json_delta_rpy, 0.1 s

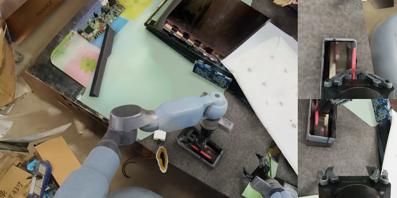R 489 -176 421, 50 37 -78, 86 -10 50, 76. L 429 17 360, -36 -17 -92, -93 10 35, 10. Camera 100 73 1669, 29 19 -94, 56 -83 0

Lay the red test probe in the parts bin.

{"right": {"grip": 0.73}, "left": {"position": {"x": -1.1, "y": 0.1, "z": -8.3}, "rotation": {"roll": 0.4, "pitch": 0.0, "yaw": -0.1}, "grip": 0.00}}
